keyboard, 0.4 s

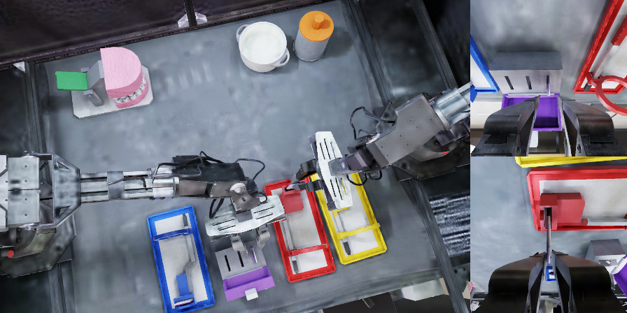R 128 786 139, -49 86 -11, 21 0 -98, 3. L 32 805 8, 16 87 -47, 96 -1 29, 21. Camera 887, 0 97 24, 100 1 0

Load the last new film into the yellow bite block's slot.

R> a1 f9 i1 q2 l2 x3 L> d3 f20 s10
